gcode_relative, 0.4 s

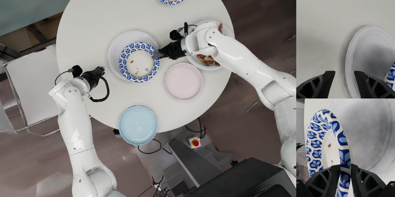R 524 -79 104, 31 65 -69, -15 -69 -71, 8. L 597 162 87, 35 -46 -81, 2 -87 50, 26. Camera 305 84 971, 8 -5 -100, -50 -86 0

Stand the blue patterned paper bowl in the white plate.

T1 G91 G1 X47.0 Y3.1 Z-36.1 A-0.2 B-0.4 C-1.7 S6.5
T2 G91 G1 X0.0 Y0.0 Z0.0 A0.0 B0.0 C0.0 S25.8
